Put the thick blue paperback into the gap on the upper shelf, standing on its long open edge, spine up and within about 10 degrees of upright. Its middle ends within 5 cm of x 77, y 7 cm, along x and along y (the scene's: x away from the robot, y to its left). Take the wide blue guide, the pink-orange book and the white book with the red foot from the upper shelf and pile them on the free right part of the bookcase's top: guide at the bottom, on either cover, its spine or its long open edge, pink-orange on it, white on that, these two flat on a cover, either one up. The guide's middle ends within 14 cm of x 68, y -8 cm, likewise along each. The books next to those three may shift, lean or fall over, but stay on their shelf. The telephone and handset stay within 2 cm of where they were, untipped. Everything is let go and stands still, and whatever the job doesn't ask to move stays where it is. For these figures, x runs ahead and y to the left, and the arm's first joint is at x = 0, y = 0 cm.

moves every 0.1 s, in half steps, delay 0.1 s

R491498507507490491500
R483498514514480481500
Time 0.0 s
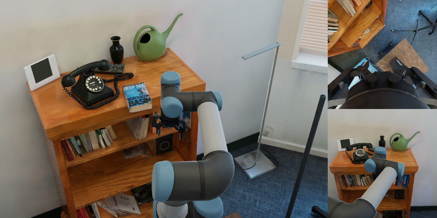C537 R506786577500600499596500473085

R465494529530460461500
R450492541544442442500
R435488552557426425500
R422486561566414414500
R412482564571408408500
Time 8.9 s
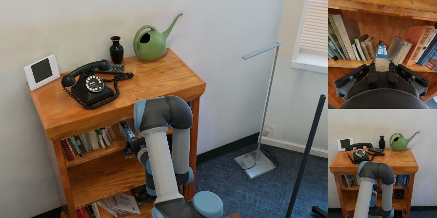C537 R460841635459526587589492545032

R438504621
R448510600
R458516578
R466520563
R476518544
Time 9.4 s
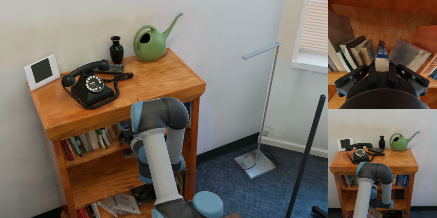C537 R451841653458525587589491545032

R485514527
R491510515
R495508508
R498506504
R498506502
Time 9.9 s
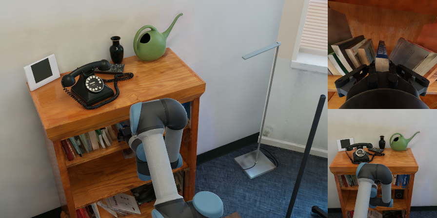C537 R449843657458525587589491545032

R498506500
R498504500
hold
hold
hold
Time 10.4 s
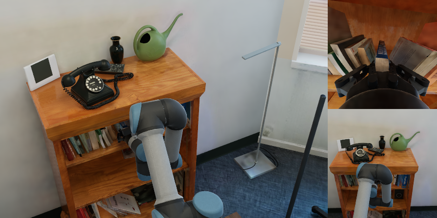C537 R448843657458526587589492545032

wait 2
R502498500500500500524
R502498498500500500524
R502498498500500500524
R502498498500500500524
R512496479500500500522
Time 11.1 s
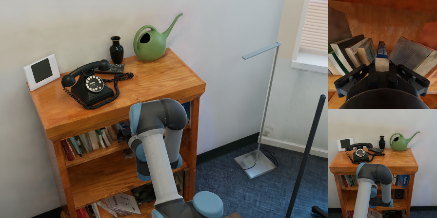C537 R448844657458526587589492545041

R520494462500500500507
R534492437
R544490418
R560486401
R571482390
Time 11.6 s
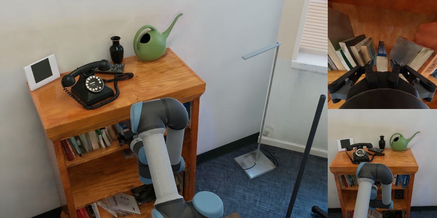C537 R452843650458526587589492545056

R592480418504506504500
R609480448507512507500
R641482497513522511500
R665484536517530516500
R687486564518534518500
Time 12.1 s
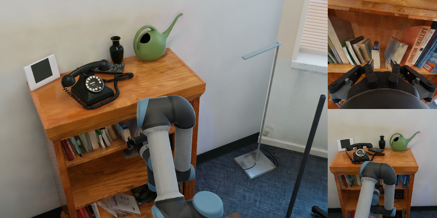C537 R466840640462522590591493541056

R699490579520538520500
R707490588522540520500
R710490592522540520500
R704492594520538518500
R700492595520534518500
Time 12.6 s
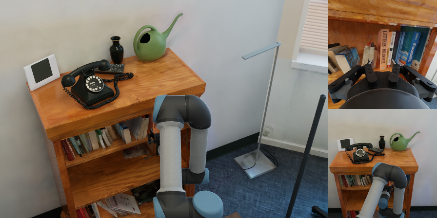C537 R496837652478509597598499522056

R680496593515526513500
R664498594511518509500
R631502581505512507500
R606504570504506504500
R572504549
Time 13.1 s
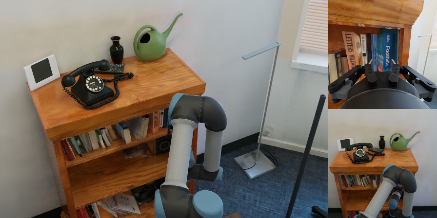C537 R521836666491500600599504509056

R543504530
R524504518
R511506509
R506506505
R504506502
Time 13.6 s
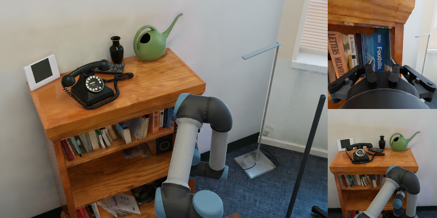C537 R528836671492499600600505508056

R502506502
R502504502
hold
hold
hold
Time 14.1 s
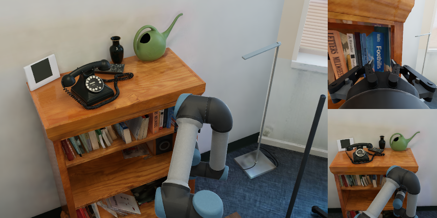C537 R529837671492500600600505508056

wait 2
R489498515
R477500534500500498500
R474500542
R476500546
R476500544
R476500542
R470500539500490500500
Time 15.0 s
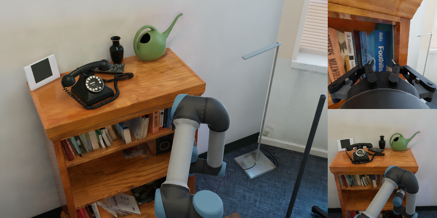C537 R526837677492500600600505508056

R464500537500480500500
R462500537500472500500
R461500534500466500500
R469500529500472500500
R478500522500480500500
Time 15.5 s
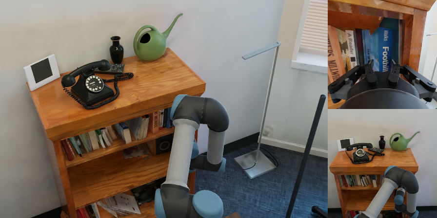C537 R521837683482500598598505518056

R485500515500490500496
R491502509
R493502505500498500492
R496504502500498500492
R496502502500498500460
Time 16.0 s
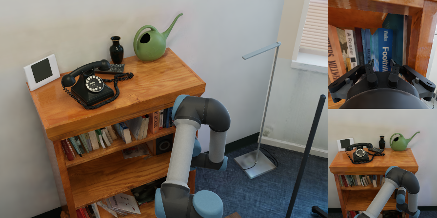C537 R519837685476500597597505524053

R496502500500498500460
R496494500500498500460
R496488500502500500460
R499488492502500500463
R501488486502500500478
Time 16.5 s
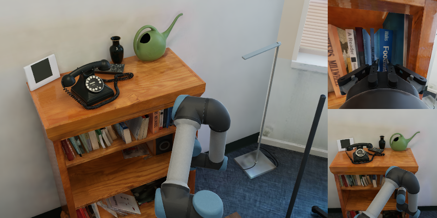C537 R519837685476500597597505524016

R505492472502500500490
R508494461502500500492
R510496457
R510494457
R509494469
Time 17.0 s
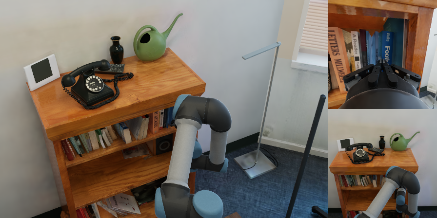C537 R519837681476499597597505525001

R506494478
R505494488
R503494494
R502492496
R502492498
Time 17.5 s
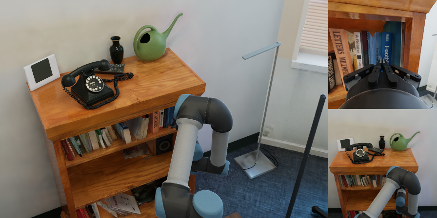C537 R520837678475499597597505525001

R500494498
R500494498
hold
hold
hold
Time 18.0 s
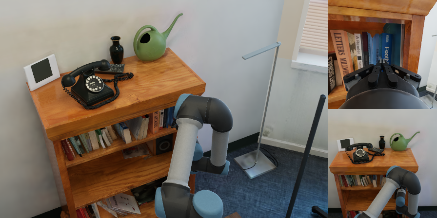C537 R520836678476498597597505524001

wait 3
R509520511498504500499
R520536522498508500499
R531558537498514500499
R540576546496518500499
R532570545498516500499
R522560540498512500499
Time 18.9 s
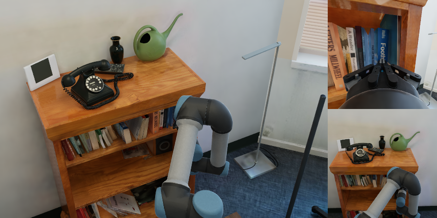C537 R524841681481499598598505519001

R509542535498508500499
R497528530
R492518523
R490512519
R485510511
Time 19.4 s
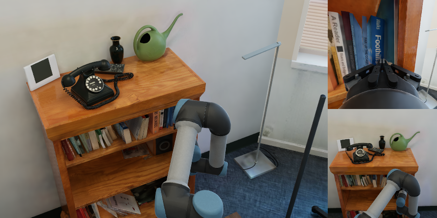C537 R526846686485500599599505515001

R481508506
R474506504
R468506503
R463504505
R461504506
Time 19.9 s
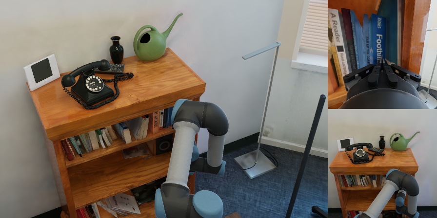C537 R523846687485500599599505515001

R459504506
R459504506
R467504505
R474504504
R484504502
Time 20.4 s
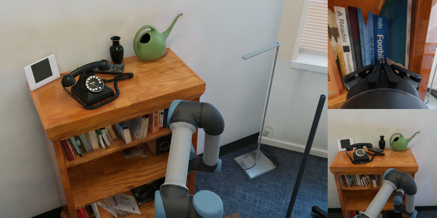C537 R518846688486500599599505514001

R492506501
R504500482
R512494463
R513474451500494500499
R511454445500490500499
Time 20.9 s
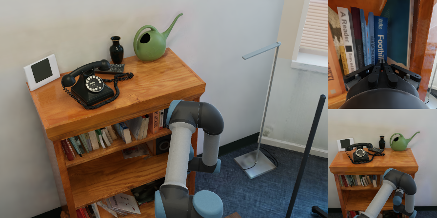C537 R518846686485500599599505515001

R507442452500486500519
R502436460500486500519
R500450474500488500540
R499466486500492500540
R499482492500496500540
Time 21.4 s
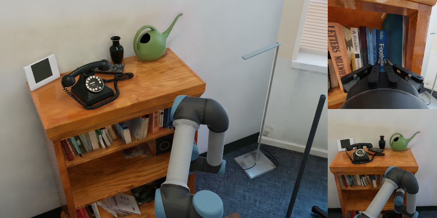C537 R519838680480500598598505520015

R498492498500498500534
R498496498500498500524
R500498500500500500513
R500500500500500500507
hold
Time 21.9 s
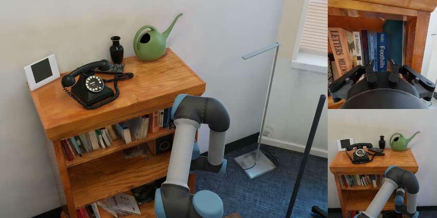C537 R519836679478500598597505522054

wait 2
R511502507
R523504516
R520504520
R512504521
R500504522
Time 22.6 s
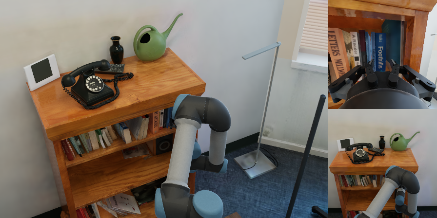C537 R520836681478500598598505522054

R488504523
R481504528
R477504534
R476504540
R476506546
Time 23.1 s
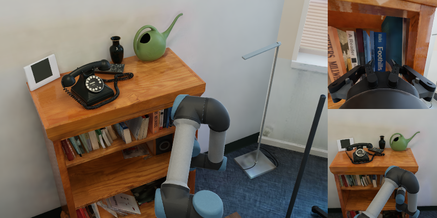C537 R519836684479500598598505521054

R475506548
R475506550
R475506550
R475506550
R478506546
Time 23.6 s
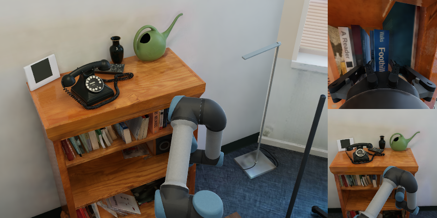C537 R516836691479500598598505521054

R478506540
R483506529
R488506519
R491506511
R493508505
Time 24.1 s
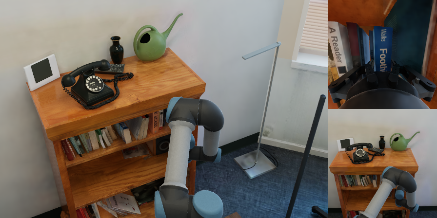C537 R514836697479500598598505521054

R494508501498498500494
R496508500498498500494
R496506498500498500460
R498502498500500500460
R500490498502500500460
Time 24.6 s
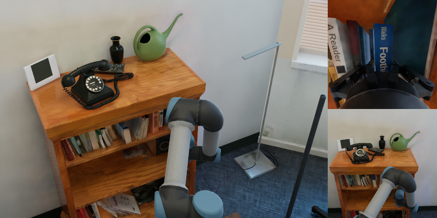C537 R513837698478500598597505522049

R502482498502500500460
R505480488502500500460
R508480477502500500460
R512482457504500500460
R518482441
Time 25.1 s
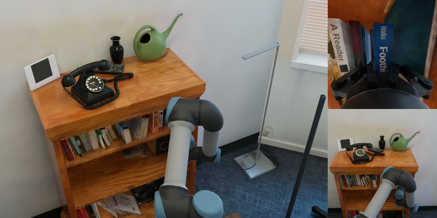C537 R513837696477501597597506522046

R520486438
R520490438
R516490453
R515488469
R512488483
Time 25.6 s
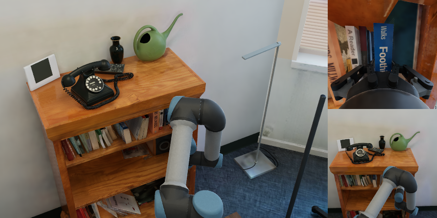C537 R514837688477500597597505523046

R509488491
R508488497
R508488499
R506488499
R506490501
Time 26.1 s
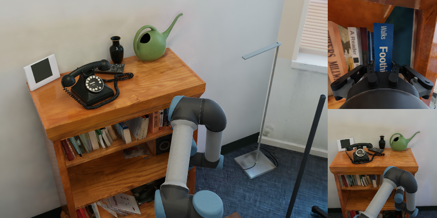C537 R515837686477499597597506523046

R504492500
R502494500
hold
hold
hold
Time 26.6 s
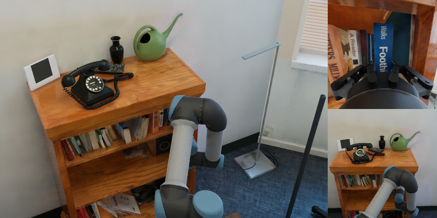C537 R516836686478498597597505522046

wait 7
R504504480
R508504459
R515504425
R524502398
R528500378
R531498364
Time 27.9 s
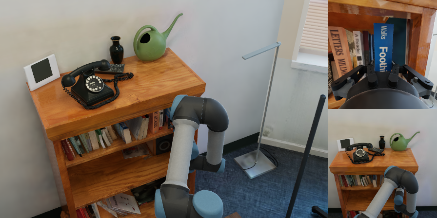C537 R517837679478499597597505522045

R534496357
R534496353
R534498349
R535500347
R538508337
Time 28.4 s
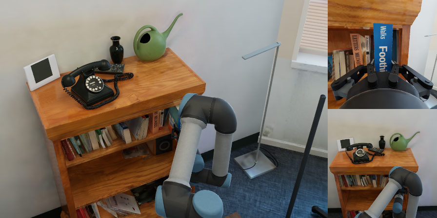C537 R522837657478499597597505522045

R539514327
R533506342501500494490
R528494358503500486490
R516456393512498463490
R509422423520496442490
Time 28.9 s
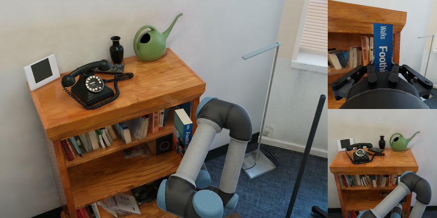C537 R528837634478498597597502522045

R501388444528494420490
R498364458533492407490
R493346463538490397490
R491336465540490391490
R485328466543490390490
